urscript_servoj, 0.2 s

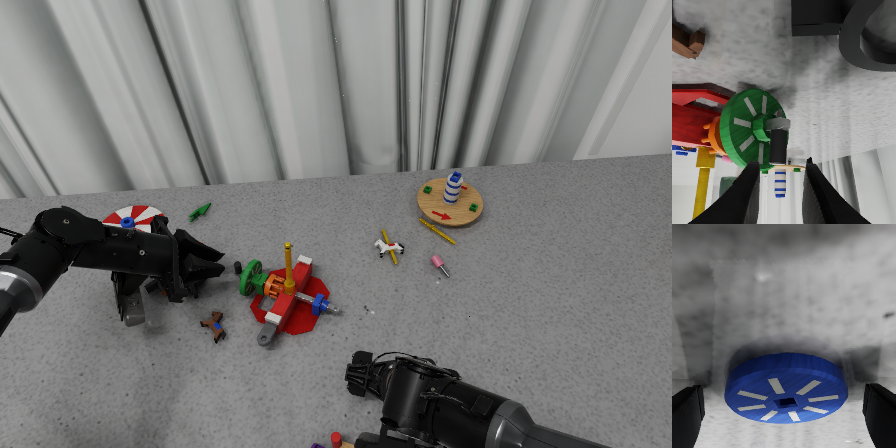R joints 46 84 -53 -33 52 -100, 270 -149 16, 48 -16 -87, 32 95 1, 84. L joints -6 112 -93 -52 60 -94, 451 112 75, 25 -72 -65, 95 30 4, 21. Camera 2 -30 654, 66 -7 -75, -10 -99 0
servoj([0.8058, 1.4696, -0.9176, -0.5807, 0.9115, -1.7393]) # right
rq_move(40) # right
servoj([-0.1064, 1.9508, -1.6228, -0.9006, 1.0387, -1.6370]) # left
rq_move(202) # left

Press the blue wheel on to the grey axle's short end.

servoj([0.8097, 1.4737, -0.9210, -0.5857, 0.9187, -1.7360]) # right
rq_move(147) # right
rq_move(203) # left
